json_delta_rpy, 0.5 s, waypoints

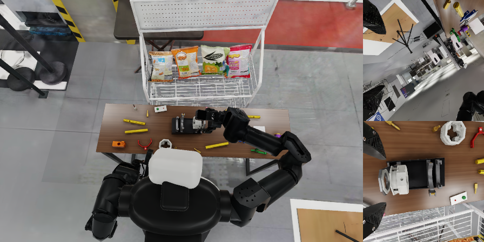R 439 -119 156, 24 35 -90, 97 -7 23, 80. L 127 0 74, -18 -98 -5, -57 6 82, 90. Camera 4 -26 1327, 35 2 -94, 5 -100 -1

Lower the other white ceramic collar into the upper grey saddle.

{"right": {"position": {"x": -13.1, "y": -145.3, "z": 32.1}, "rotation": {"roll": 3.3, "pitch": 2.6, "yaw": -19.9}}, "left": {"position": {"x": 89.3, "y": 121.4, "z": 7.6}, "rotation": {"roll": 13.4, "pitch": -31.3, "yaw": -9.5}, "grip": 0.90}}
